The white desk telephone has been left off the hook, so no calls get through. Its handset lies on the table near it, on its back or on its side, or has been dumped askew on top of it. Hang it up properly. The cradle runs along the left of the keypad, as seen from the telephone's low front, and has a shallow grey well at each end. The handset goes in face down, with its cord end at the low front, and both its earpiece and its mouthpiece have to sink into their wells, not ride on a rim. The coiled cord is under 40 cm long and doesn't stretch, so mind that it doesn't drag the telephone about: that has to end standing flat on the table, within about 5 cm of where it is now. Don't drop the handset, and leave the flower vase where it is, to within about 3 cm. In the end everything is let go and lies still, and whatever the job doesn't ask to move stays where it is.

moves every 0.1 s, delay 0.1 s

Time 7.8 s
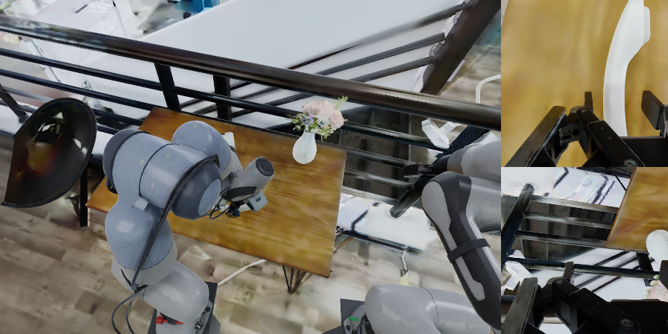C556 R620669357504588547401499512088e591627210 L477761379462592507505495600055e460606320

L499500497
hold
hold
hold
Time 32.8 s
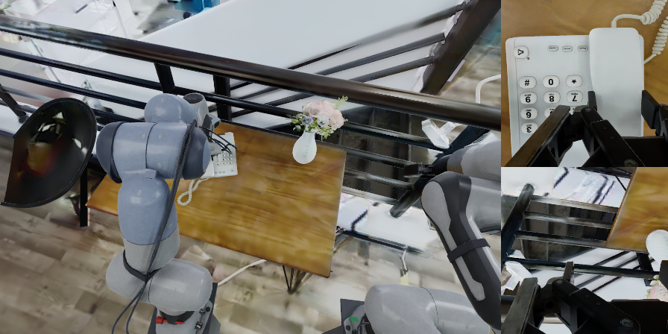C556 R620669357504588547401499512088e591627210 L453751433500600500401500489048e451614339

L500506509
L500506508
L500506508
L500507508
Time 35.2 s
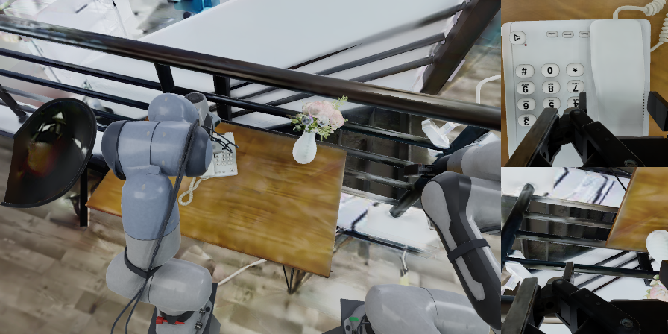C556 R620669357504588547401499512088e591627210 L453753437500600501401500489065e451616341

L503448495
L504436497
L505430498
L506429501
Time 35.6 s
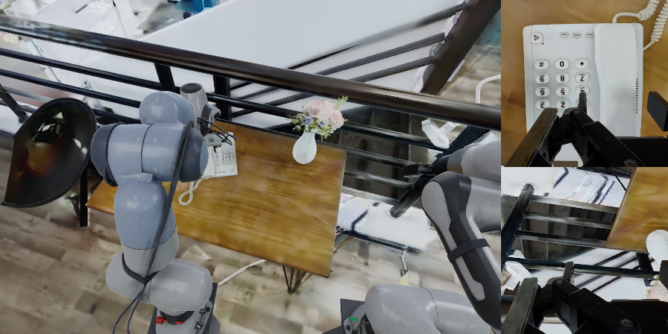C556 R620669357504588547401499512088e591627210 L455740436503600501401503489065e450611335

L507431503499500504500
L508434506499500504500
L505456507499500504500
L501477507499500505500
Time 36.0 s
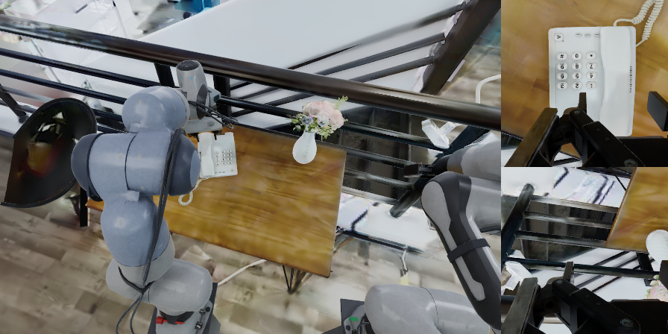C556 R620669357504588547401499512088e591627210 L458718435504600501401504489065e448606325

L497495507499500505500
L496504506499500505500
L496505507499500505500
L496505507499500505500
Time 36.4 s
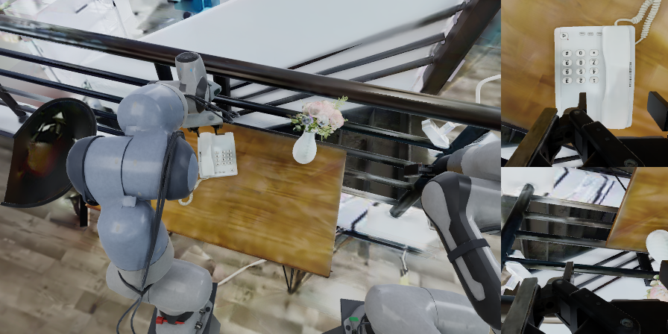C556 R620669357504588547401499512088e591627210 L458713435504600501401504489065e448605323

L497504507499499504500
L498503507
L498502506
L498501505
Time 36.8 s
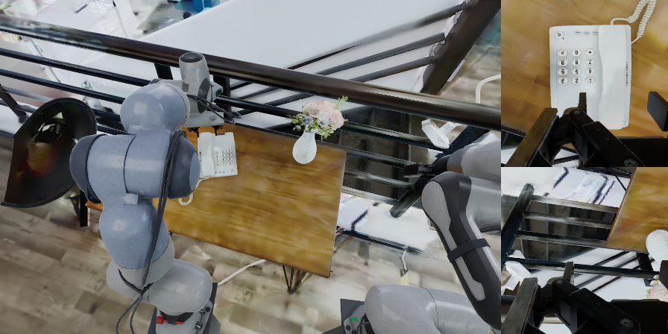C556 R620669357504588547401499512088e591627210 L458715436500600501401501489065e448605324

L498499502
hold
L500498499
L501499498
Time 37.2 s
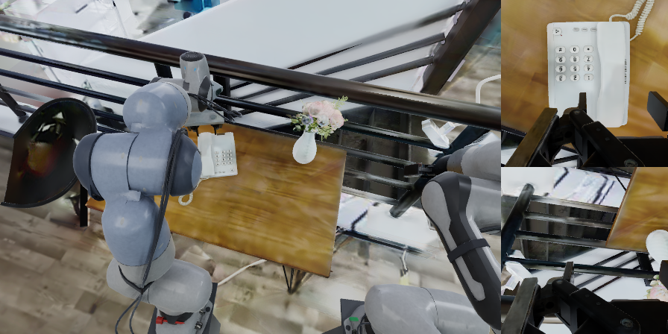C556 R620669357504588547401499512088e591627210 L457715437500600500401500488065e449606325

L501499498
L501499498
L501499498
L500499498
L500499498
L500499498
L500499498
L500499498
L500499498
L500499498
L500499498
L500499498
L500500498
L500500498
L500501498
L500501498
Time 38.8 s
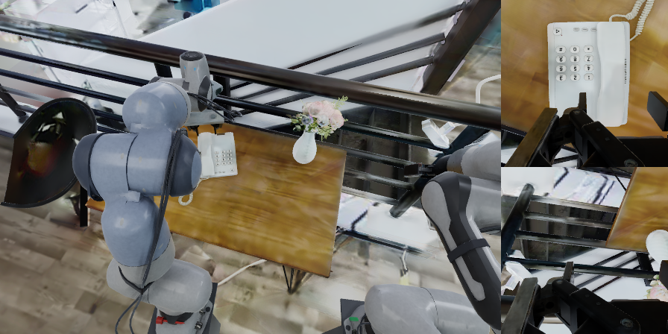C556 R620669357504588547401499512088e591627210 L457714437500600500401500488065e449606325

done
